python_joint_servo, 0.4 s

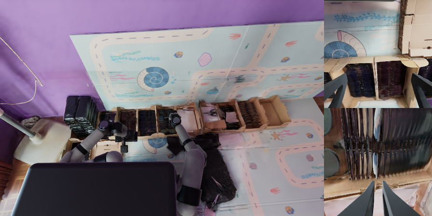R joints -12 14 -25 -85 -71 18 -69, 547 -129 97, 27 2 -96, 96 9 27, 11. L joints -4 73 -7 -142 -24 -50 -92, 309 177 278, 1 0 -100, 0 100 0, 89. Camera -112 -42 1355, 52 0 -85, -2 -100 -1
right.servo_j([-0.210, 0.238, -0.435, -1.486, -1.233, 0.312, -1.212])
right.gripper.move(0.011)
left.servo_j([-0.074, 1.274, -0.118, -2.479, -0.415, -0.875, -1.613])
left.gripper.move(0.089)

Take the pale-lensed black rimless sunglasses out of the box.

right.servo_j([-0.249, 0.141, -0.392, -1.268, -1.260, 0.236, -1.089])
